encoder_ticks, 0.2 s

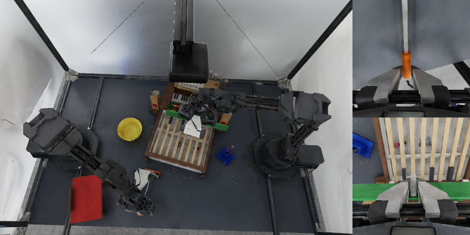R joints -15 9 4 4 76 -89, 86 -79 181, -8 2 -100, 24 97 0, 10. L joints -33 16 25 -13 37 -98, -258 139 38, -26 -11 -96, -21 -96 16, 15. Camera -283 6 998, 43 0 -90, 4 -100 2
1873,2149,2091,2093,2911,1030,10,1674,2235,2328,1894,2465,928,15

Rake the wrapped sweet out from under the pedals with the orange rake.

1873,2149,2091,2093,2911,1030,0,1654,2251,2314,1896,2463,905,0
